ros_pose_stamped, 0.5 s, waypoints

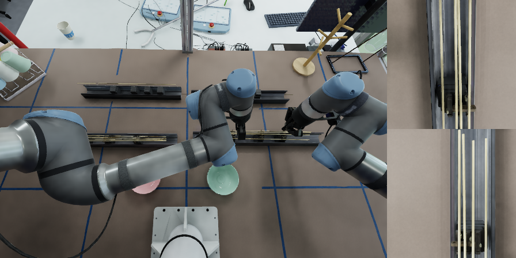R 432 -429 127, 0 0 -100, -100 1 0, 0. L 437 -227 139, 0 -24 -97, 100 -1 0, 88. Camera 164 -16 808, 37 -2 -93, -1 -100 2
right_pose: {position: {x: 0.4321, y: -0.4293, z: 0.1267}, orientation: {x: 0.703, y: -0.712, z: -0.002, w: 0.000}}
right_gripper: {position: 0.0001}
left_pose: {position: {x: 0.4371, y: -0.2266, z: 0.1387}, orientation: {x: 0.706, y: 0.698, z: -0.084, w: 0.084}}
left_gripper: {position: 0.0878}

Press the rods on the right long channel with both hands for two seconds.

right_pose: {position: {x: 0.4319, y: -0.4291, z: 0.1150}, orientation: {x: 0.702, y: -0.712, z: -0.003, w: 0.001}}
right_gripper: {position: 0.0000}
left_pose: {position: {x: 0.4366, y: -0.2268, z: 0.1234}, orientation: {x: 0.706, y: 0.698, z: -0.084, w: 0.084}}
left_gripper: {position: 0.0478}
